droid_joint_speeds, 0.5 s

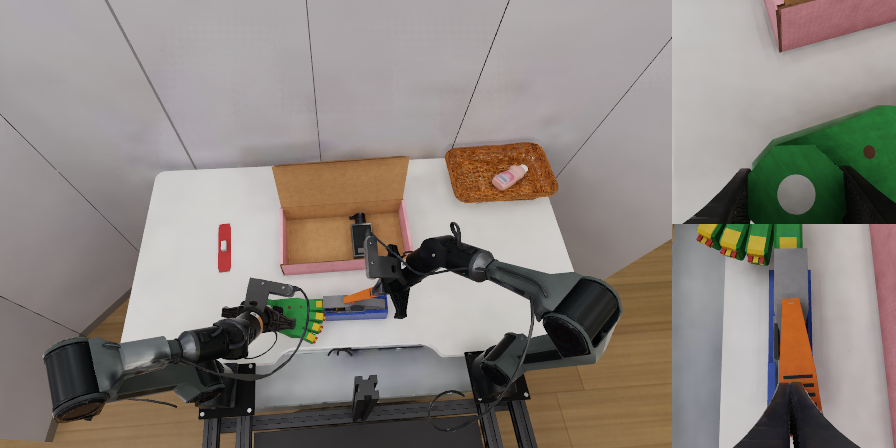R joints 39 81 -42 31 40 -70, 167 -64 156, -1 49 -87, 100 1 -1, 0. L joints -64 62 -12 45 33 -88, 151 194 108, 49 -12 -86, -23 -97 1, 46. Camera -147 23 1051, 48 0 -88, -4 -100 -2

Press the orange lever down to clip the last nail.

[-0.07, 0.15, 0.21, 0.34, -0.25, -0.47, 1.00, 0.00, 0.00, 0.00, 0.00, -0.01, -0.01, 0.99]
